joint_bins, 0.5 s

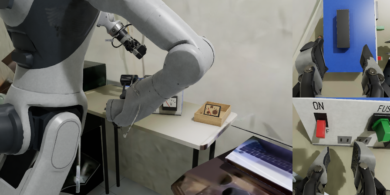R joints -60 -38 -12 -106 -31 46 -42, 277 -100 70, 86 46 -23, 48 -88 5, 37. L joints -36 -65 50 -112 -16 7 1, 414 -13 248, 34 -63 -69, -89 -45 -3, 56. Camera -517 -756 445, 75 58 -32, 61 -79 0

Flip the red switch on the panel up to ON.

117 117 143 141 119 124 137 77 120 135 130 121 128 126 125 118
